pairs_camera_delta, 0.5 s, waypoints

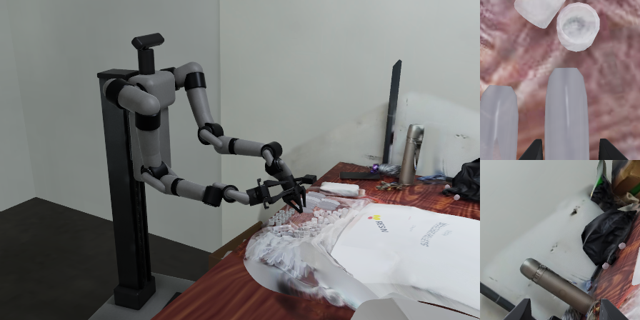R 157 92 1684, 96 -27 1, 27 95 -15, 31. L 229 180 1859, 47 88 4, -51 30 -80, 26. Camera 821, 0 -94 -34

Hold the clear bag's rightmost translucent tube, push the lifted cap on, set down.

R: position x=+0 y=+0 z=+0 grip=+1 | L: position x=-30 y=-52 z=-2 rotation rx=-0.2 ry=+0.0 rz=+0.4 grip=-1
